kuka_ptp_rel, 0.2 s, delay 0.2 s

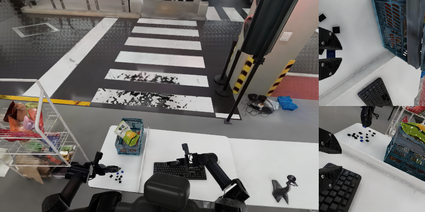R joints -35 -33 43 -83 -77 58 16, 426 -12 140, 8 82 -56, 43 -54 -72, 23. L joints 4 62 -13 -82 50 27 -50, 379 374 94, 35 -68 -65, -54 -71 45, 15. Camera -101 31 1332, 69 3 -72, 6 -100 2

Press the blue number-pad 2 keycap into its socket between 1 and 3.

R: PTP_REL {A1 0.85, A2 0.64, A3 0.73, A4 -0.12, A5 1.28, A6 -2.69, A7 3.41}
R: GRIP(23.7)
L: PTP_REL {A1 -0.41, A2 -2.18, A3 0.17, A4 0.21, A5 2.31, A6 -0.28, A7 -2.62}
L: GRIP(0.0)
